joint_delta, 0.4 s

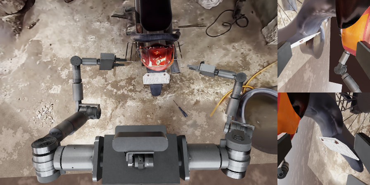R joints 124 -59 -84 -72 92 88 3, 542 -335 662, 39 86 -33, 18 -42 -89, 59. L joints -122 -100 90 -85 -61 91 -27, 582 108 664, 12 -95 -30, 1 -30 95, 59. Camera 35 -2 1682, 31 1 -95, -1 -100 -1

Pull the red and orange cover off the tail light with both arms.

R630456474722548586480493 L498492513544427427526495
